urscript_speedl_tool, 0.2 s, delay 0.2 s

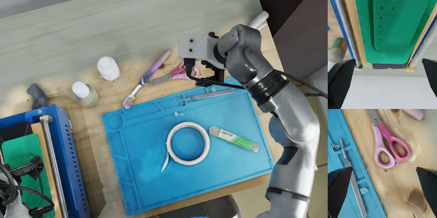R 83 700 233, -38 93 0, 9 3 100, 73. L -274 600 3, -13 91 39, -94 1 -34, 79. Camera 760, 0 98 19, 100 0 0

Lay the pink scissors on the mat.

speedl(in_tool([-0.001, 0.022, 0.004, 0.01, -0.05, -0.05]), a=5) # right
rq_move(25) # right
speedl(in_tool([0.000, 0.000, 0.000, 0.00, 0.00, 0.00]), a=5) # left
rq_move(7) # left
